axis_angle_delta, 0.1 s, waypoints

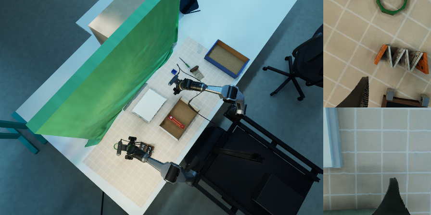R 473 -146 104, 32 -6 -95, 3 -100 7, 49. L 458 419 91, 23 14 -96, 51 -86 0, 99. Camera 319 238 1218, 13 -16 -98, -78 -63 0

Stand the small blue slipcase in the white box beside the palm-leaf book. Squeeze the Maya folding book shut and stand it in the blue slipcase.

right position: 2.9 -3.7 0.9; rotation: 0.93 0.11 0.34 1.5; gripper: 4.9
left position: 0.0 0.0 0.0; gripper: 10.0
